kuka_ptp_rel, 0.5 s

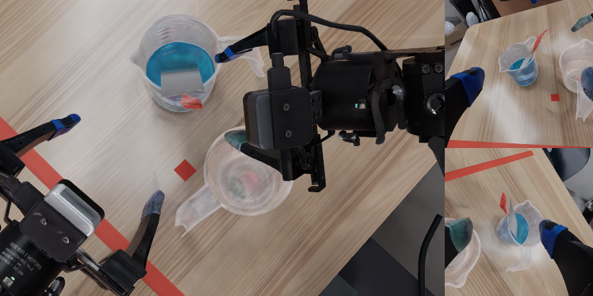R joints -25 63 -10 115 15 7 1, 278 -163 189, 71 46 -53, 70 -54 47, 64. L joints -40 -28 55 75 -9 -43 -16, 305 -52 203, 14 -95 -29, -96 -5 -28, 90. Camera 136 -9 816, 17 -18 -97, -72 -69 0

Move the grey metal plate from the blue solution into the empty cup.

R: PTP_REL {A1 2.83, A2 -4.80, A3 -4.80, A4 -6.24, A5 -8.78, A6 -4.09, A7 0.18}
R: GRIP(62.5)
